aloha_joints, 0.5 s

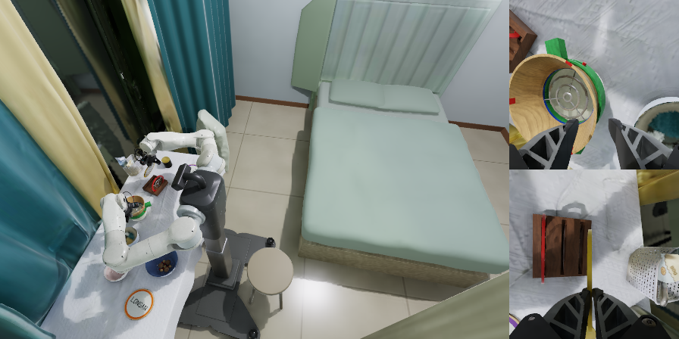R joints -42 -28 52 -104 -28 40 89, 467 -321 208, 35 -4 -94, 92 -19 35, 4. L joints 6 -58 1 -91 6 -6 -67, 462 3 157, 13 -29 -95, -40 86 -31, 29. Camera -374 658 1519, 10 -62 -78, -99 -16 0
[0.102, -1.012, 0.016, -1.584, 0.111, -0.105, -1.173, 0.35, -0.730, -0.489, 0.903, -1.824, -0.496, 0.704, 1.551, 0.05]

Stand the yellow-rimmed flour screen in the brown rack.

[0.102, -1.012, 0.016, -1.584, 0.111, -0.105, -1.173, 0.37, -0.176, -0.589, 0.309, -1.478, -0.229, 0.697, 1.561, 0.00]
